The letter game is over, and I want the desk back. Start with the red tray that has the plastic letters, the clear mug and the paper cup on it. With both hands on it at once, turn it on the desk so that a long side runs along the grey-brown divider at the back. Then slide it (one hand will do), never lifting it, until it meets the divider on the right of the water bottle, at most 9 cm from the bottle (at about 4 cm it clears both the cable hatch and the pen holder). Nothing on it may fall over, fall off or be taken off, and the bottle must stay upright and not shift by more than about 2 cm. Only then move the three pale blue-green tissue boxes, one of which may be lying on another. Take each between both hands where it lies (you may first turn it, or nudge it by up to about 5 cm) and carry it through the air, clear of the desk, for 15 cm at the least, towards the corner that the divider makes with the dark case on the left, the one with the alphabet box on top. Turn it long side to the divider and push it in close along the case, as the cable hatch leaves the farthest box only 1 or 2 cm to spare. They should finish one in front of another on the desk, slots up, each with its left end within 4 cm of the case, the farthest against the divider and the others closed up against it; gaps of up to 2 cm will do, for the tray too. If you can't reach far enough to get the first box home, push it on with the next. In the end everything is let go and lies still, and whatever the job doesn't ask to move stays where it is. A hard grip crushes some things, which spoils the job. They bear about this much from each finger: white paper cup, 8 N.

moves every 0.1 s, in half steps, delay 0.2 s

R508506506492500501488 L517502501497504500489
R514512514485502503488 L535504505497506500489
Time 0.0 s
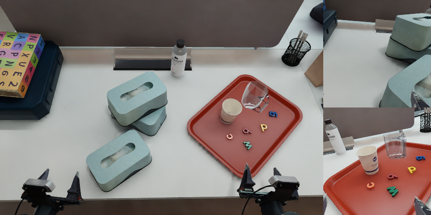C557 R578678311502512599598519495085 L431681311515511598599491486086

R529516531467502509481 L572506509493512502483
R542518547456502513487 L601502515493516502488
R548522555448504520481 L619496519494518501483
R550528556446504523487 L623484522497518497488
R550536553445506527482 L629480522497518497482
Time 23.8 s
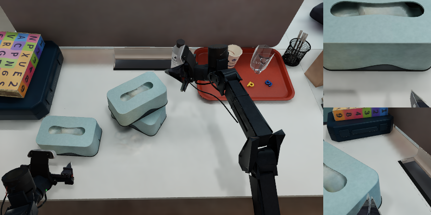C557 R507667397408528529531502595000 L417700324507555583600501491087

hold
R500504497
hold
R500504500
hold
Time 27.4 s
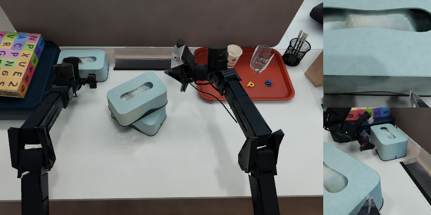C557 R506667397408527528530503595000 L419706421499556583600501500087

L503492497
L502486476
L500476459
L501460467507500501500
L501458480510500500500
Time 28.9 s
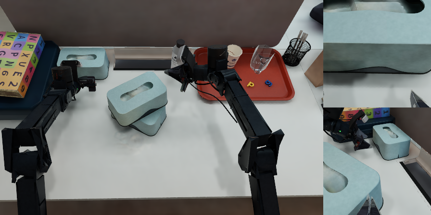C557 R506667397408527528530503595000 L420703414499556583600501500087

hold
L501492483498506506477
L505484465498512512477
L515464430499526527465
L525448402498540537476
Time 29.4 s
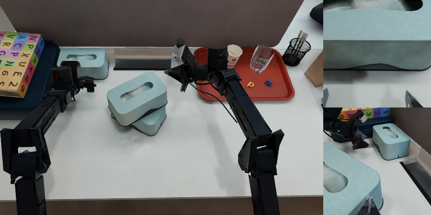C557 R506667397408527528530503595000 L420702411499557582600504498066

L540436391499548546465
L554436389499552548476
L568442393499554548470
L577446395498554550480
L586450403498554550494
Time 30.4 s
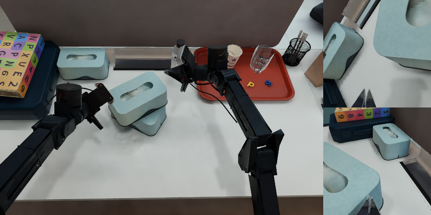C557 R506667397408527528530503595000 L451671365519562576547562437000

L510500490497508510500
L503504497496502505500
L501506498
L501508498
L501508498
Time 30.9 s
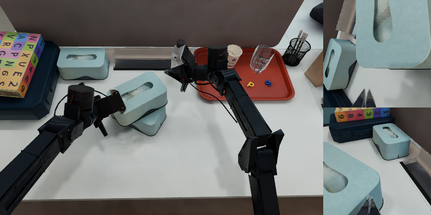C557 R506667397408527528530503595000 L455669362519564574536566434000

L500508500
L500506500
L502504501
L502504501
hold
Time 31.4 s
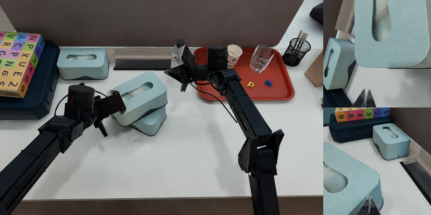C557 R506667397408527528530503595000 L455669362519565574536565433000

hold
hold
R500512500 L503512500
R500522500 L503522503
R496546499 L508546506
R493558499 L511564509
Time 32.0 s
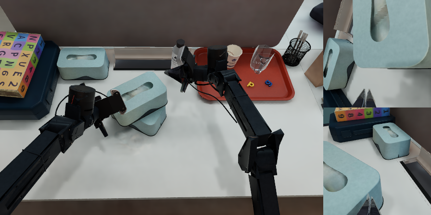C557 R506671397408527527530504595000 L455672362519565573535565433000

R485546493503498503500 L518556512503502500500
R476528486505498504500 L523534516504502498500
R458508469503490505500 L537500517509506492500
R446488456501482506500 L546484514510510488500
R439472445501476508500 L555472511511516483500
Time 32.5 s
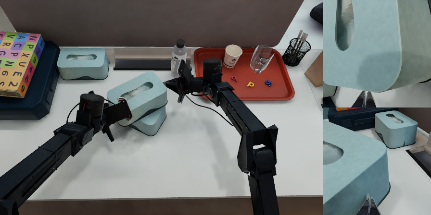C557 R504683394407527526529506596000 L459682364520565573534565432000

R421470429498466512500 L572462509514522480500
R421468426497464513500 L572460507514522480500
R419466425497464513500 L572458507515524479500
R419450422499462514500 L572440507515524479500
R421434423500462516500 L572422507515524479500
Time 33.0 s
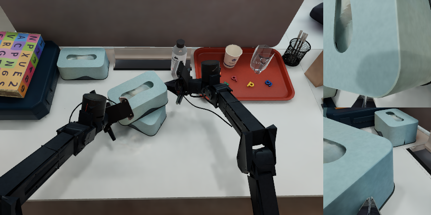C557 R504683395408528527530506595000 L459682365519565574534566433000

R419410419503462515500 L570398505516524477500
R419392416503462515500 L569378504519524477500
R400394407508464512500 L547384502518532478500
R379408395511466509500 L524404499516538480500
R354434382513470503500 L493436492511548480500
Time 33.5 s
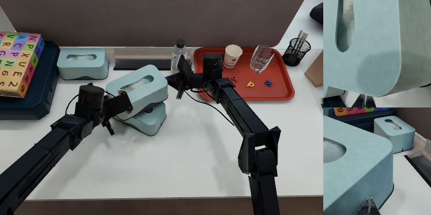C557 R503671395408527529531503595000 L458669366520563575534567434000

R340448376517472498500 L484452487511556480500
R336452375520474498500 L484460485511560480500
R339452378523476498500 L491468480509564479500
R339452381524478499500 L495474478508566478500
R340450383527480499500 L499474479507568475500
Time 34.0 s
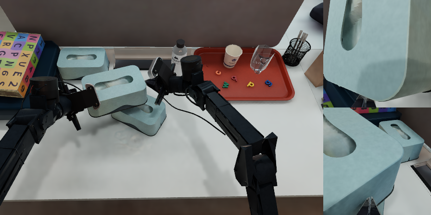C557 R482668383415537538537489592000 L431665365530564570523567429000

R341452385528480500500 L499480479507566472500
R343456386527480501500 L503486477507564469500
R346464391526480503500 L508498478506562467500
R348472395526482506500 L509508479505558465500
R355490403525482507500 L516522480505552465500
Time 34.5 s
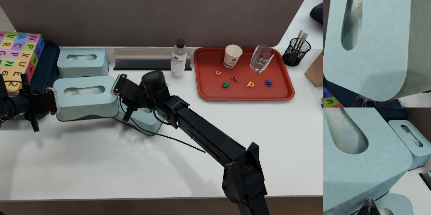C557 R462670372424544549540472587000 L410668365543566562508566425000

R361500411524484509500 L522530482506548464500
R375504419521482512500 L536532488507542462500
R383502426521482515500 L544532490507538459500
R402498436519478518500 L563530492507530459500
R416496442515476520500 L577530490506524458500
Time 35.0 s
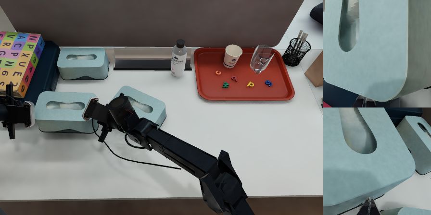C557 R446686363433547558542458581000 L393686363552568551493563423000

R425496447512474523500 L586528492506522458500
R426496448511474524500 L587530494506520458500
R427490447510474523500 L585522494504518460500
R430480446508474522500 L583514495505516463500
R440470454508476519500 L575500493505516465500
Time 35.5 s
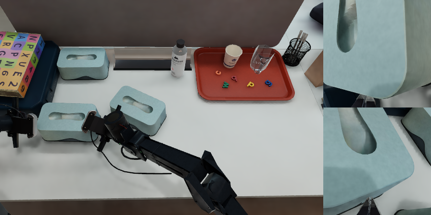C557 R445699363435547560542457580000 L392700363554568550493563422000

R450476457506478515500 L568498493504514467500
R468482466504482511500 L549498491500510472500
R485490477502488507500 L532500492499508479500
R499496489500494503500 L515500491497506487500
R516498503500500500500 L498500493498502493500
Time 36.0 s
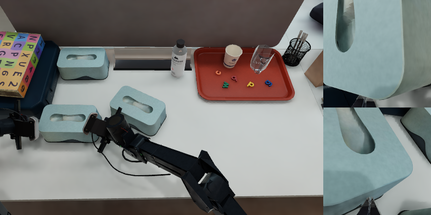C557 R445699363434544561543456579000 L392702364557564552494566425000

R519496508501504498500 L493500492498500496500
R520490516504506498500 L491500495500498497500
R514484514506506499500 L495500496
R508484509504504501500
R500484503 L504500498
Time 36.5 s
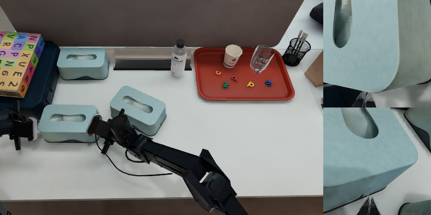C557 R448702364435546560542457579000 L391703363557564551494565424000

R500482503 L504500498
R500482503 L504500498
R500482503 L504498498
R500486503 L504498498
R500492503 L504498498
hold
